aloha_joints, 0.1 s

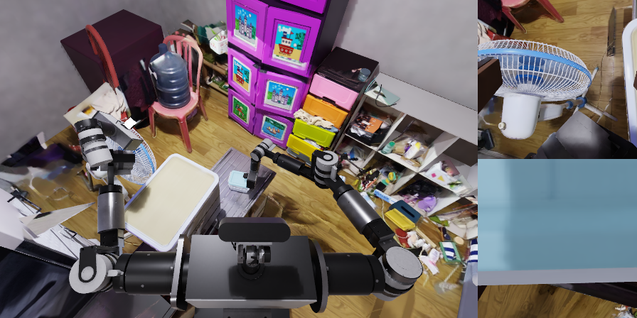R joints -14 108 -9 -30 87 76 -25, 552 -53 49, 1 0 -100, 97 -26 1, 59. L joints -12 78 -64 -106 -72 150 -30, 463 430 595, 58 0 -82, -51 -78 -37, 74. Camera -146 41 1333, 56 -1 -83, 0 -100 1
[-0.205, 1.355, -1.110, -1.847, -1.249, 2.612, -0.522, 1.00, -0.249, 1.885, -0.163, -0.526, 1.516, 1.321, -0.444, 0.80]

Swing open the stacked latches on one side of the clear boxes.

[-0.205, 1.355, -1.110, -1.847, -1.249, 2.612, -0.522, 1.00, -0.259, 1.900, -0.139, -0.504, 1.497, 1.333, -0.480, 0.64]
